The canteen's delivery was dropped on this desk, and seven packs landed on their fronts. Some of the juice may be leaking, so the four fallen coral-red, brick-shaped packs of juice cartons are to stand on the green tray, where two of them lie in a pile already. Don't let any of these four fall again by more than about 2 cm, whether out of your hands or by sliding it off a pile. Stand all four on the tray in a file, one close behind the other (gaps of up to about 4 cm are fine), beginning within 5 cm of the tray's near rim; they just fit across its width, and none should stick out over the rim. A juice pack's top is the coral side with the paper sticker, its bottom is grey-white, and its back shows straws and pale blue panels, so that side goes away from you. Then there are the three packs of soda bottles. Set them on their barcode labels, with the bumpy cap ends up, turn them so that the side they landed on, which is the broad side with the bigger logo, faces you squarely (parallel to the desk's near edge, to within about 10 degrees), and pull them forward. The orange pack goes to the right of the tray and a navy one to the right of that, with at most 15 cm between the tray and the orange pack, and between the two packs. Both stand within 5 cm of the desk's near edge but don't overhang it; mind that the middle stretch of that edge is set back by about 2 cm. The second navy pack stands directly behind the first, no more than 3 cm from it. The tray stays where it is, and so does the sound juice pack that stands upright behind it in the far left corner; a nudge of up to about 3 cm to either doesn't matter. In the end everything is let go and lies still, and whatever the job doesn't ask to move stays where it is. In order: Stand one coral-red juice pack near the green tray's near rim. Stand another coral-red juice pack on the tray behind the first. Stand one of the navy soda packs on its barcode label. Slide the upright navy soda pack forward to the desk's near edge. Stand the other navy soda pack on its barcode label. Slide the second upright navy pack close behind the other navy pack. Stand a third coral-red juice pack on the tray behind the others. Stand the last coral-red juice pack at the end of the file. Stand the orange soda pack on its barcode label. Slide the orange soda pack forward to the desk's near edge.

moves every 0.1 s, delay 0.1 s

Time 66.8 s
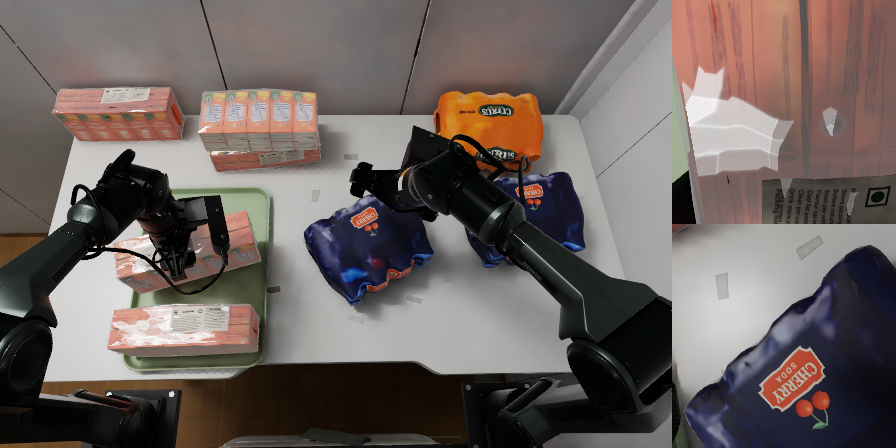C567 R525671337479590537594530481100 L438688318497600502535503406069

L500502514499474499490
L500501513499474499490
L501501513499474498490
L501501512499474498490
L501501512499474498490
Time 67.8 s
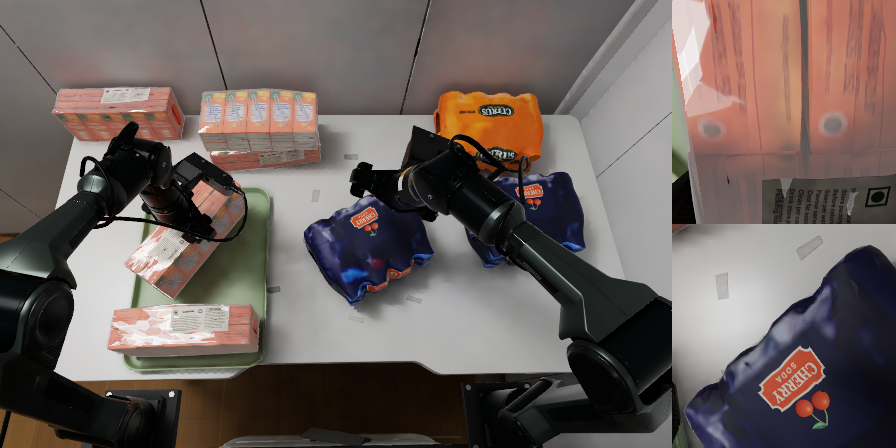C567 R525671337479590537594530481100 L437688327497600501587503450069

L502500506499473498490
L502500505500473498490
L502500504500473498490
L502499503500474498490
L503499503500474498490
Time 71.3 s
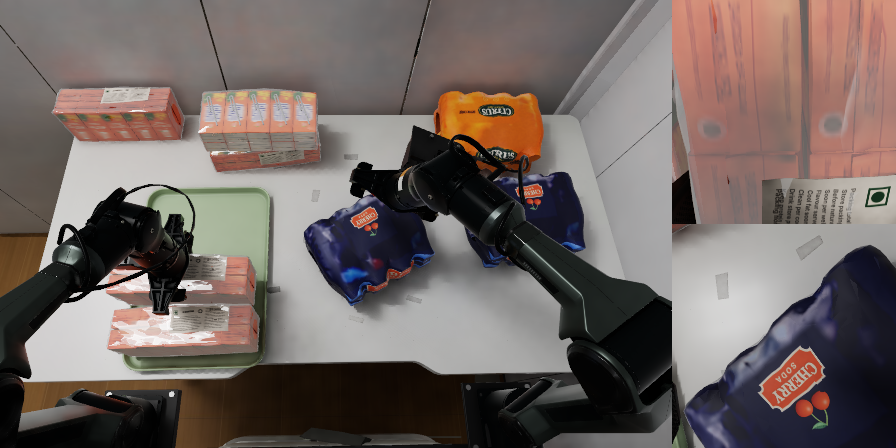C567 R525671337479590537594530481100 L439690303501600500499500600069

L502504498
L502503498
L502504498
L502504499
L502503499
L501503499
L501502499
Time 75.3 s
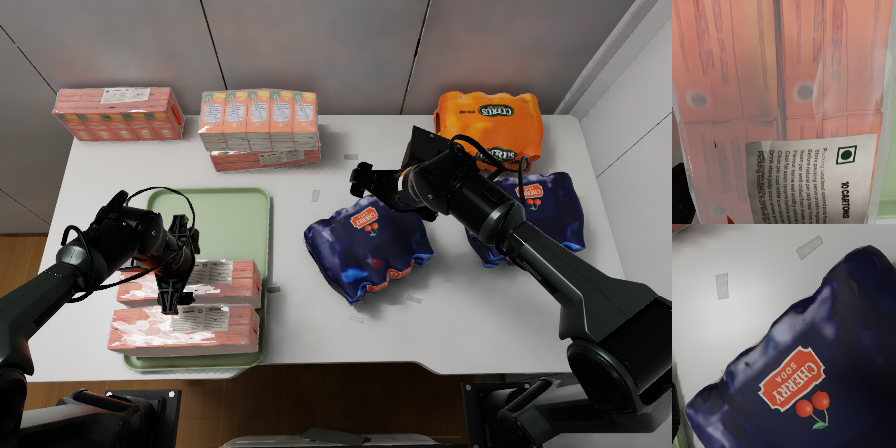C567 R525671337479590537594530481100 L442689305506600503498497600083

L496491492496500501500
L495501490495500502500
L494505488494500502500
L495505488494500502500
L495505488494500502500
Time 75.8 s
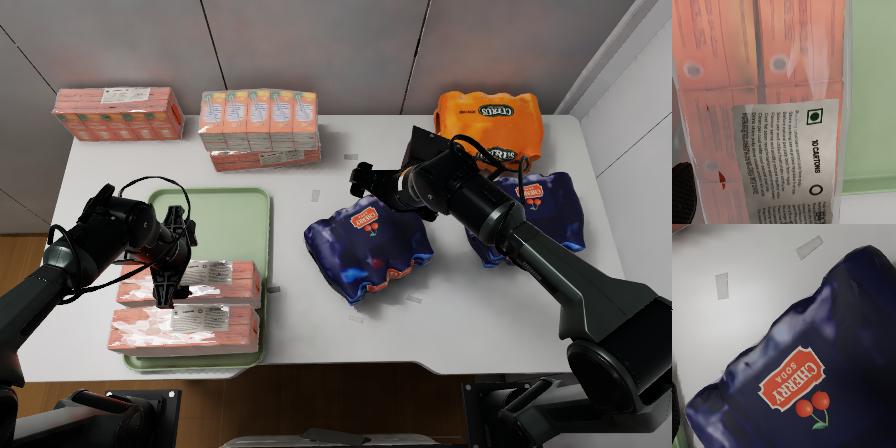C567 R525671337479590537594530481100 L442685306507600504498496600083

L495504490494500502500
L496504493496500502500
L497504495497500501500
L499503497
L499503498
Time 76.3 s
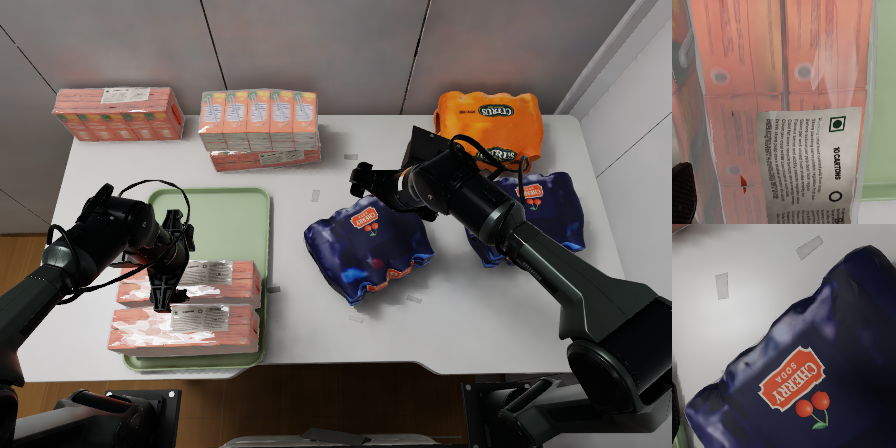C567 R525671337479590537594530481100 L441686304506600500498500600083

L499503498
L500502499
hold
hold
hold
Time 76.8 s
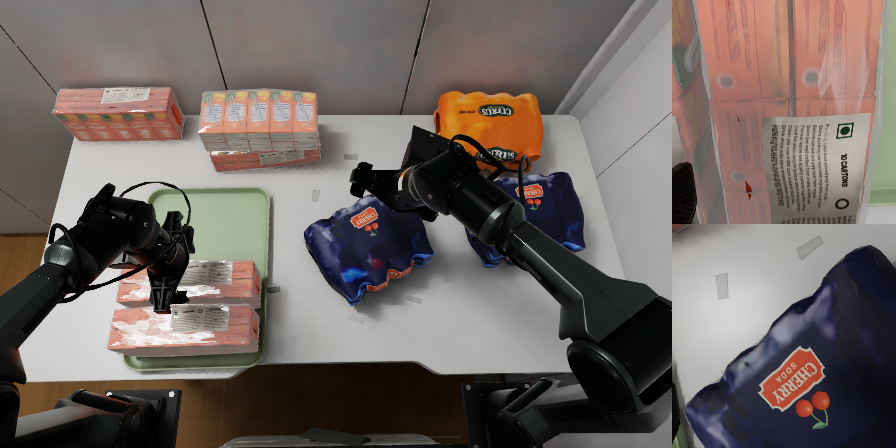C567 R525671337479590537594530481100 L441686304506600499498501600083

hold
R502500502499497501500 L505497500501503497517
R505501504499494502500 L510494501503506495517
R506501505499492503500 L514491501504509492509
R506502505499491504500 L517489501505510491500
R508503507498488506500 L523487504507513488500
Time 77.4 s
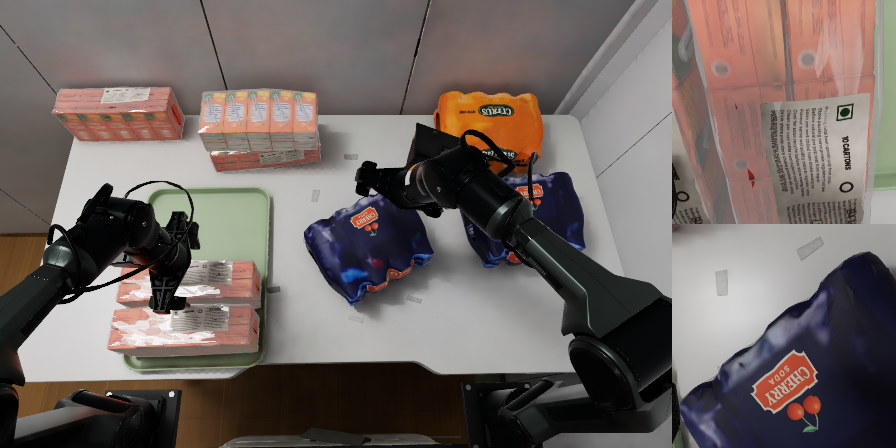C567 R527671338474590535594532487100 L444685303511599500506499600099

R511505508498485507500 L527485507509515486500
R513507508498482509500 L531485509510516485500
R514509507498481510500 L532484512512517484500
R515512505499480512500 L533485514513517484500
R516514503499480513500 L534484515514517484500
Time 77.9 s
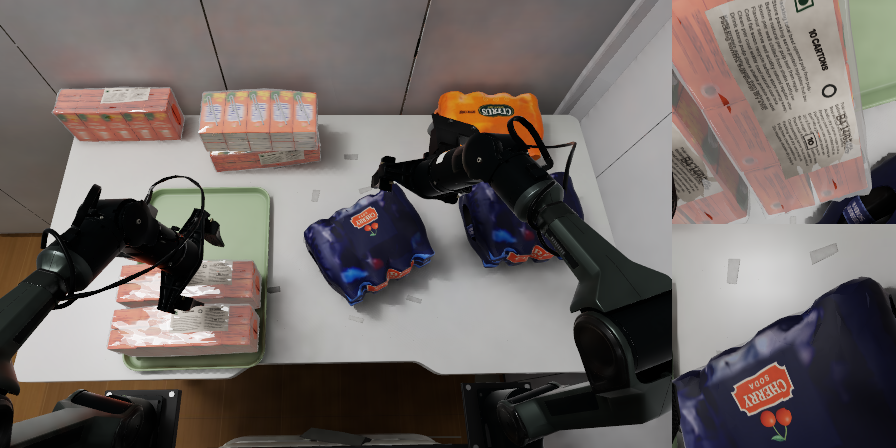C567 R533673342457587526590542507100 L455682304530595503528488595099

R517517500501480514500 L535485515514516484500
R517518498502480515500 L537485514514516484500
R516521496504480516500 L539487513514516484500
R516523495505480517500 L541489511514516484500
R512530492506482518500 L543491510514516485500
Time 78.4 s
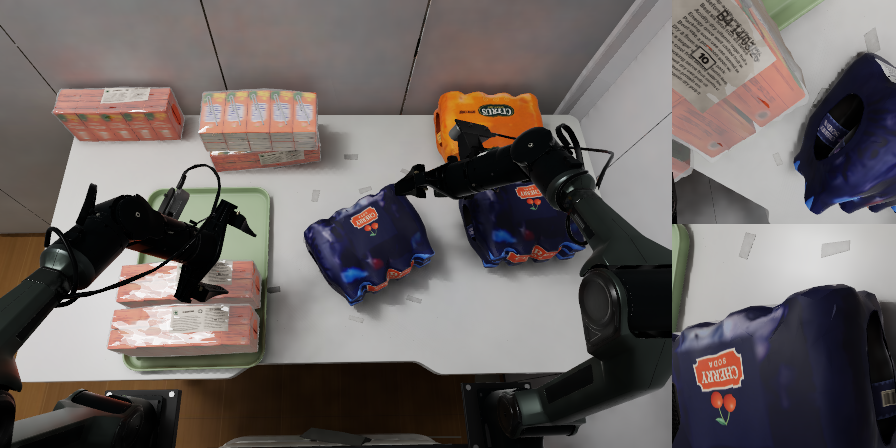C567 R543682342435574514574559533100 L470677308552585509546463581099

R508535490507483518500 L544492508514516486500
R502526491505489514500 L532494506510510490500
R494523492503493509500 L532496504510511490500
R488523493502497505500 L536498504511512489500
R488518494501498503500 L542501502513516488500
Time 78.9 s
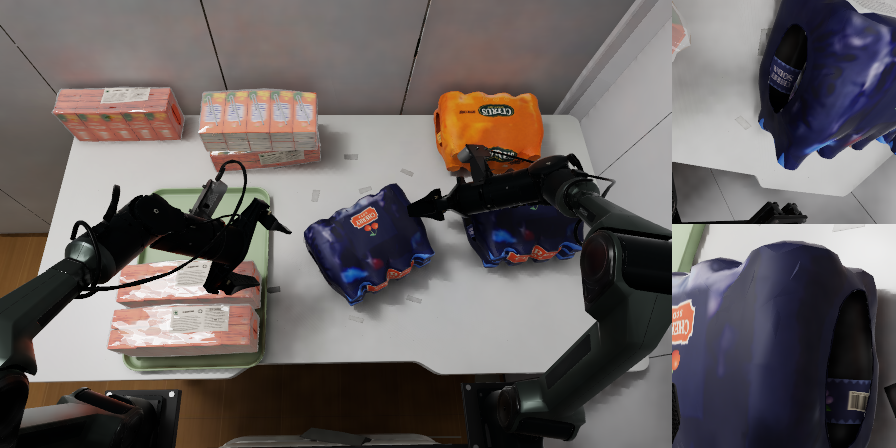C567 R545692339425565509562565544100 L483676309564576508553448567099

R491511497 L545503500515517488500
R496506498 L542509499515516488500
R498504499 L540514499515516489500
R498504499 L526510501510510493500
R498504499 L516514502508507496500
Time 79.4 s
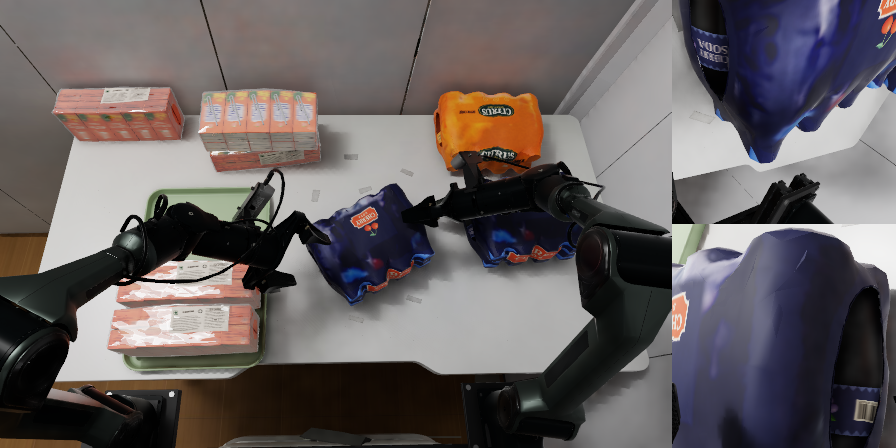C567 R543694339424564510561565545100 L498681309576565504558430543099

R499503499 L508518503506505497500
R500503499 L506521503506505497500
R500502499 L504518503506504498500
L505513504504502498500
L505510505503501499500
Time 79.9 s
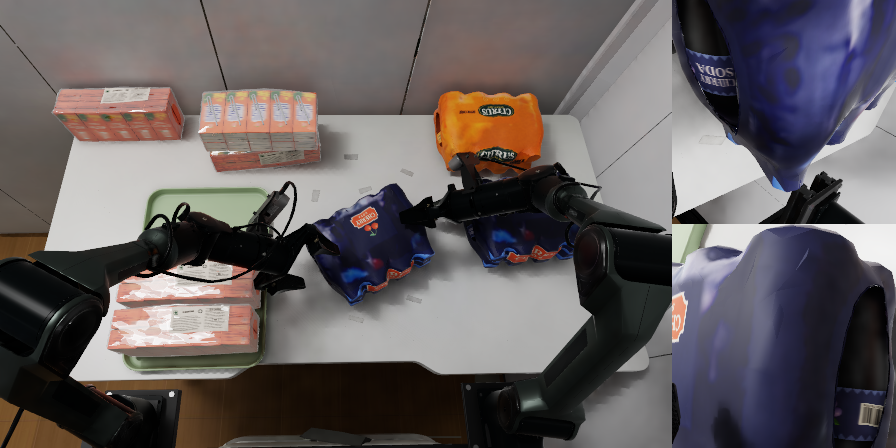C567 R542695338423564508560566545100 L500689309577563502559427535099

L505508505
R501498501 L506506505
R501498501 L506505505
L507505506
L507504507
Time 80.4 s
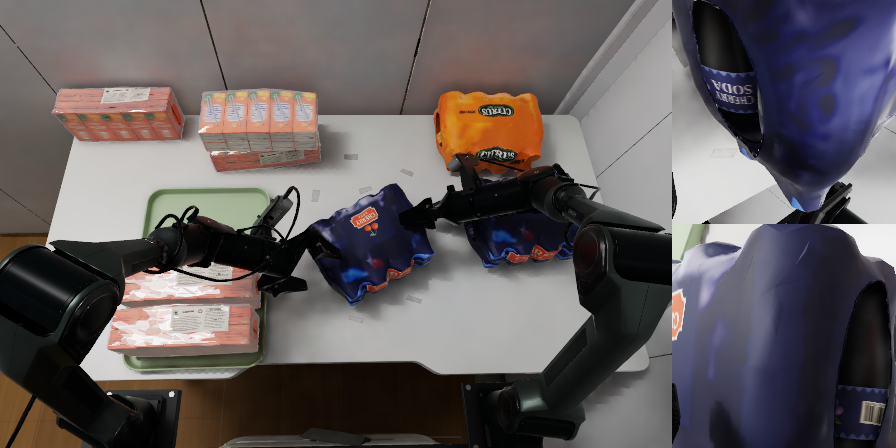C567 R542695338423564508560567544100 L501694309577563501559427535099

L506501507
L505498507
L505496506
L505495506
L505495506
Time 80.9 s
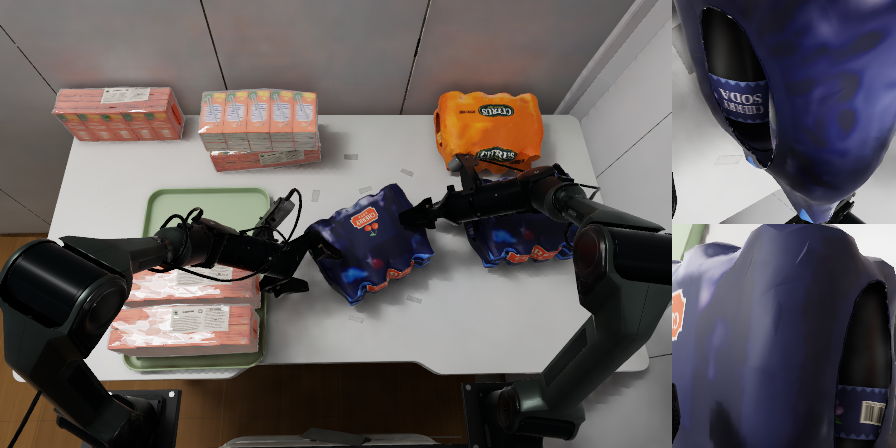C567 R542695338423564508560567544100 L501695309577563501559427535099

L504495506
L503496505
L502498503
L501498502
hold
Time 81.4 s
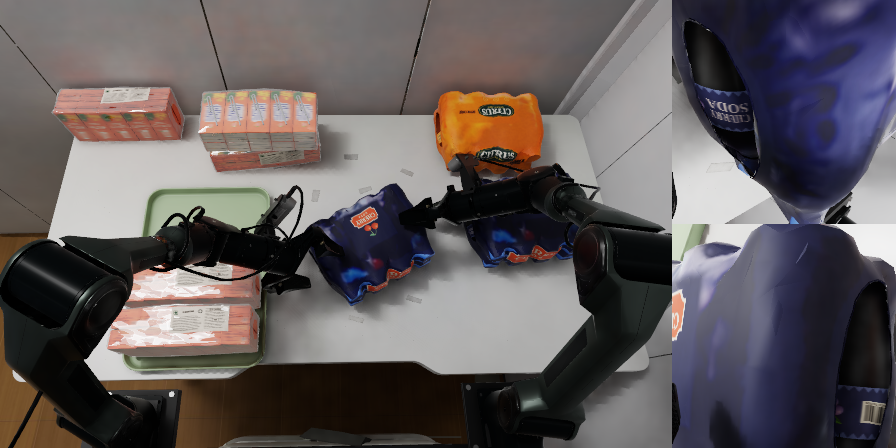C567 R542695338423564508560567544100 L502694310578563502559426534099

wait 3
R494499496 L506500503
R489499493 L511500506
R486500491 L513500507
R485501491499500501500 L509502505
R484500492 L508503503
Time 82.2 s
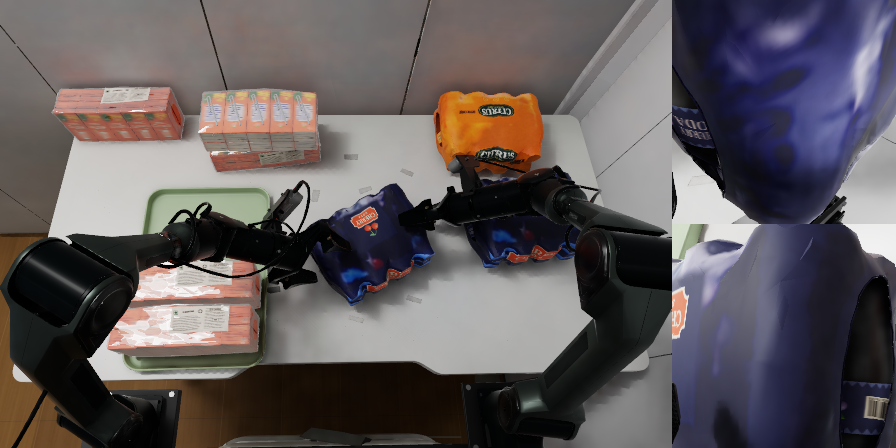C567 R541695337424565510562566544100 L506693313578562504558425533099

R484500492 L507504502
R484500492 L507504502
R484500492 L508504503
R485500492 L510503504
R486500493 L511502504
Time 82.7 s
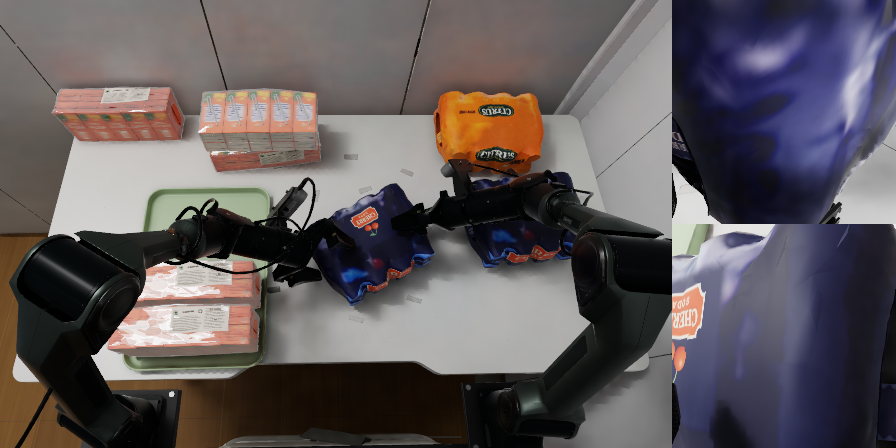C567 R538695335424565510562566543100 L508694314578563503558427535099

R488500494 L509501504
R487500493500498502500 L507500503
R487499492499497503500 L506499503
R487499492499497503500 L506499503
R487499492499497503500 L506499503
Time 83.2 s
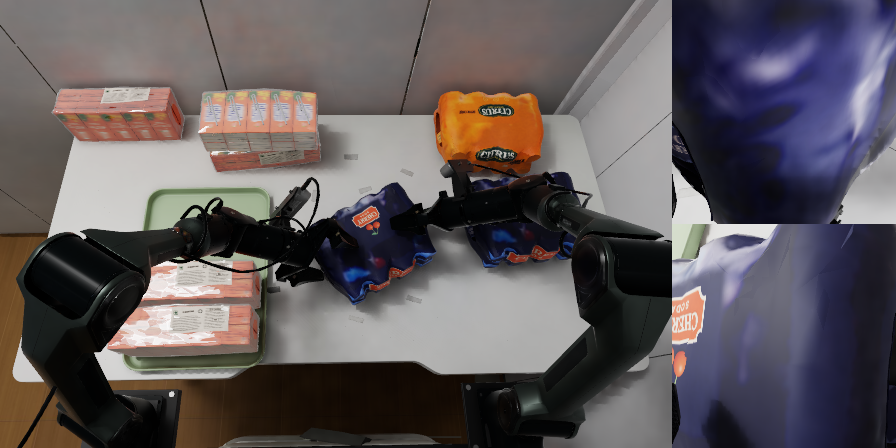C567 R538695336425565512563565543100 L509695314577564502559427535099

R487499492499497503500 L506499503
R488499492499497503500 L506498503
R488499492499497502500 L506498503
R489499492498496502500 L506498503
R483495482495493506500 L507491505502500496500
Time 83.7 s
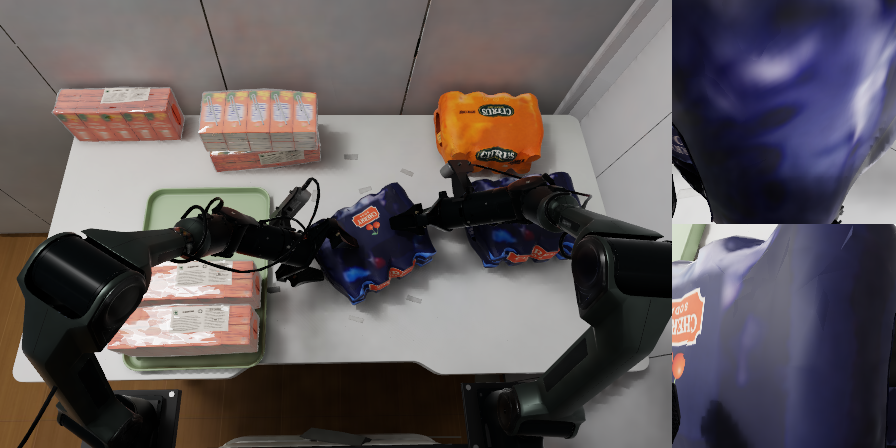C567 R538695336425565513564564543100 L509695314577564502559427535099

R477492472491489510500 L509484507503500494500
R471489463488486513500 L511477509505500492500
R466486454485482516500 L512471510506500490500
R468488446485485515500 L514473499503504489500
R471490439484489514500 L515475487500508489500
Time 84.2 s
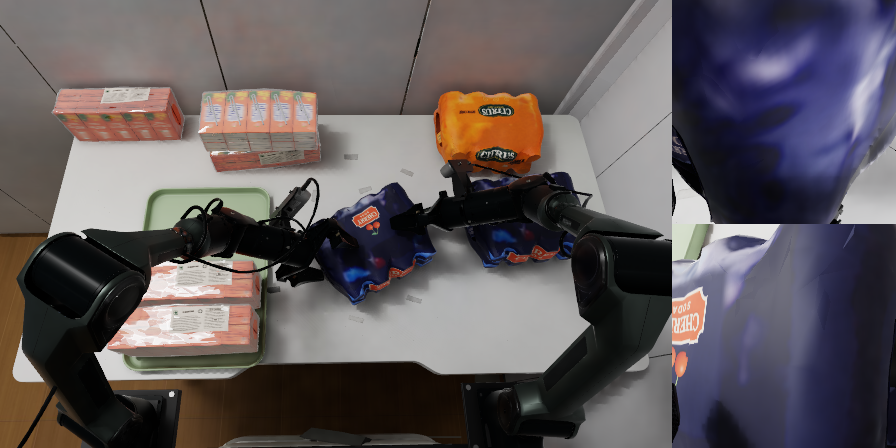C567 R538695335424564512562566543100 L508695314578563502558426534100

R472489427486495514500 L515476478500514490500
R471489432486495514500 L516476480500513491500
R471488428487498514500 L516477475500517491500
R469487434488497515500 L516477478500515491500
R472488428489503515500 L517477472499519491500
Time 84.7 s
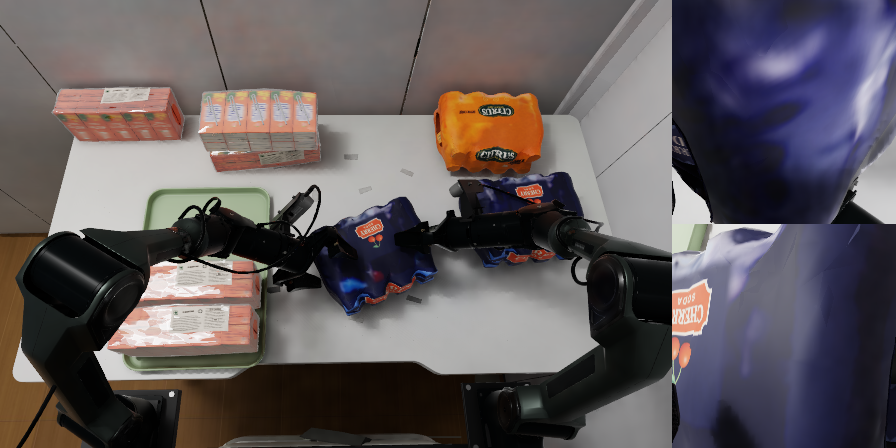C567 R540695324426564520566566535100 L508695308578563492562426527100

R475487425492507515500 L518477467499522491500
R473487435492503514500 L518477473498518491500
R473486444490500515500 L519477474498516491500
R473485451488498516500 L520477475497515490500
R475485450485500517500 L521477473497516490500
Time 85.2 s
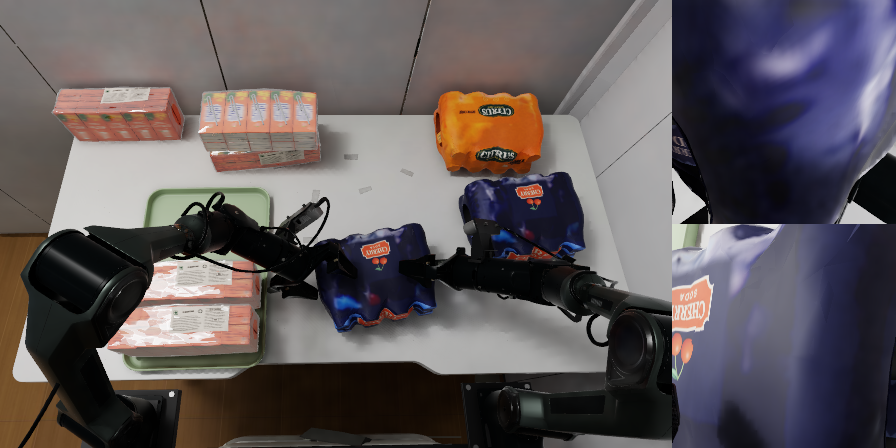C567 R542695311429564531570568522100 L507695302575563478566427515100

R476485450484501518500 L521477471497517491500
R478484447481502519500 L521477467497518491500
R479484445478503521500 L521478463496520491500
R477485452482499519500 L520478468495516491500
R474486462487496517500 L519478474495511491500
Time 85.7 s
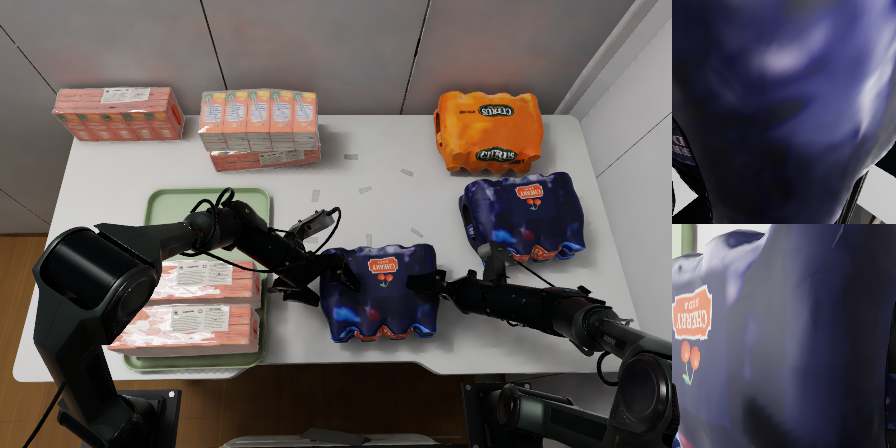C567 R545694301430564533567574500100 L508695296570563465568426504100

R484492479493496510500 L511485484497507494500
R495497491496498505500 L503492492499504497500
R497499493497499504500 L502493494499504498500
R505501496498500502500 L494495496500503499500
R513503498498501500500 L488497498
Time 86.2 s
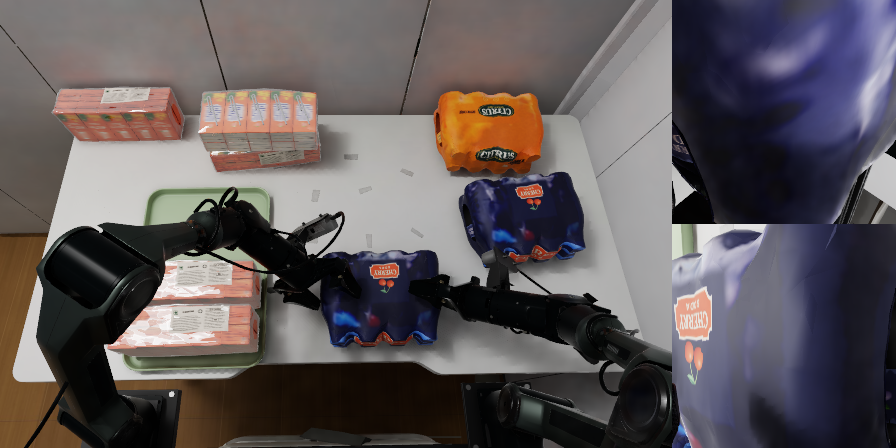C567 R545693300430563533566575499100 L508695295569563464568427502100

R516504500499501498500 L485498499501502500500
R514505495 L486499492500500500500
R509503491 L488501486499499501500
R506502488 L491501484
R503501487 L494501487499497501500
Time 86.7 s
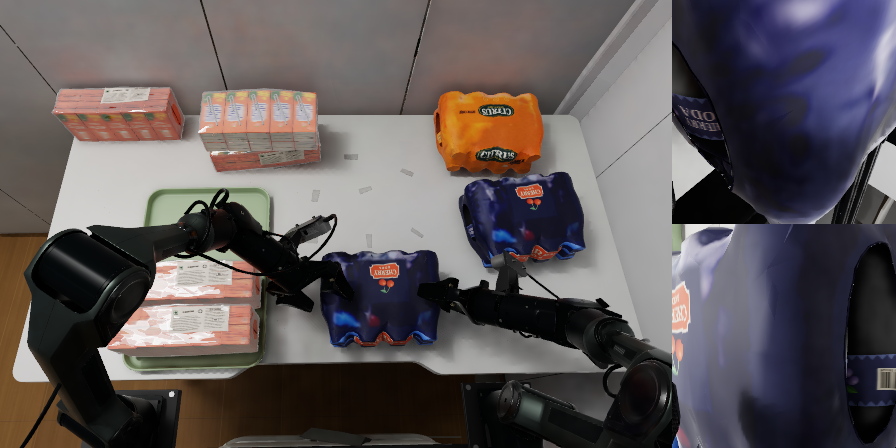C567 R549694297431564533568574497100 L504695293569563464568426501100

R503501488 L496500488500497501500
R503501489 L497500488499497501500
R503501489 L497501488
R502501489 L497501489499498501500
R501501491 L497501491
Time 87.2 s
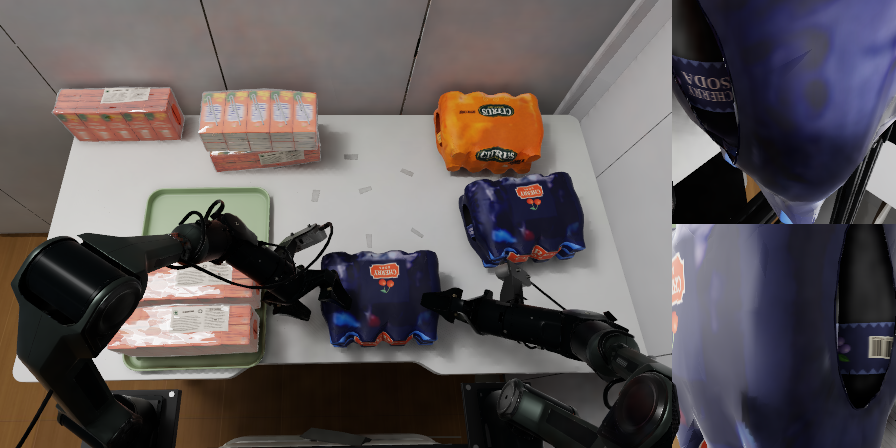C567 R550694293431564533568574498100 L504695289570564467568427504100

R501500494 L497500494
R501500497 L498500495
R501501498 L498500496
R501501498 L498500496
R501501498 L497500496
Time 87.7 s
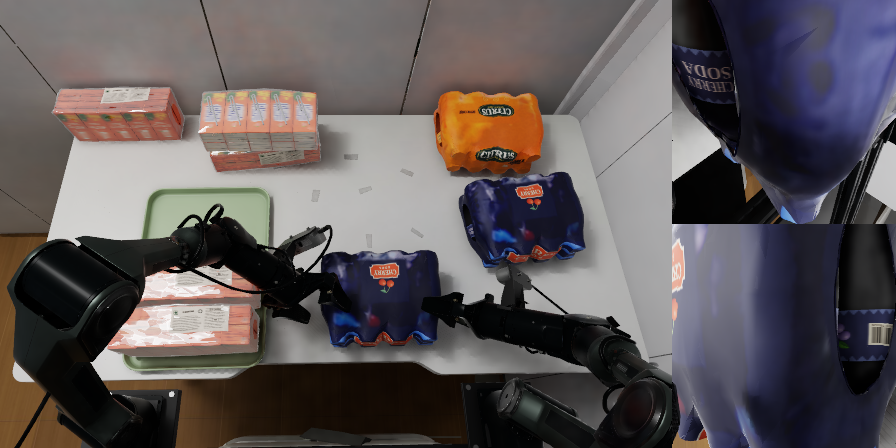C567 R551694292431564533568574498100 L503695289570564467568427504100

L498500496
L499500498
hold
hold
hold
